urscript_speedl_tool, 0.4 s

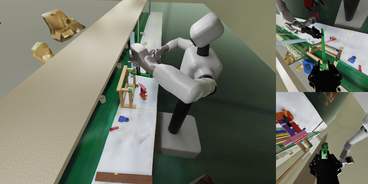R 97 642 836, -22 20 -95, 69 -66 -30, 22. L 2 541 745, 2 84 54, 14 53 -83, 31. Camera 906, 0 71 70, 100 0 0

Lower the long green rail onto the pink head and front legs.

speedl(in_tool([0.000, -0.001, -0.003, 0.00, 0.00, 0.01]), a=5) # right
rq_move(255) # right
speedl(in_tool([0.005, 0.005, 0.038, 0.00, -0.01, -0.02]), a=5) # left
rq_move(141) # left
